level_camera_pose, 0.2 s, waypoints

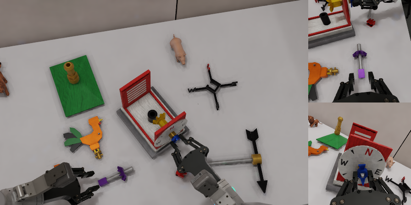R 60 972 308, -60 2 80, 73 -40 56, 20. L -154 1008 217, 77 55 33, 39 1 -92, 31. Camera 1065, 0 92 39, 100 0 0
R515743327440502580573460556020 L462752304577555533539501408031

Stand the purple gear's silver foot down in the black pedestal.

R515743327440502580573461556004 L462759304576556533540501408031
